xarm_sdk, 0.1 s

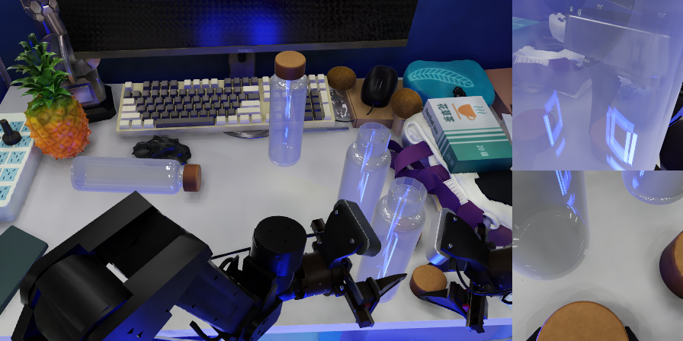R 294 -241 17, 32 60 -73, 88 -48 -1, 48. L 307 -164 71, 18 -97 -14, -98 -18 1, 62. Camera -25 56 625, 69 -8 -72, -11 -99 0
right.set_servo_cartesian([293.8, -241.4, 17.3, -179.1, -42.8, 60.6])
right.set_gripper_position(468)
left.set_servo_cartesian([307.2, -163.9, 71.3, 175.7, -82.1, -75.2])
left.set_gripper_position(605)

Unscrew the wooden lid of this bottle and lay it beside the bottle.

right.set_servo_cartesian([294.9, -237.8, 20.0, -178.8, -44.3, 60.8])
right.set_gripper_position(56)
left.set_servo_cartesian([307.1, -164.0, 71.3, 176.6, -82.1, -76.2])
left.set_gripper_position(212)
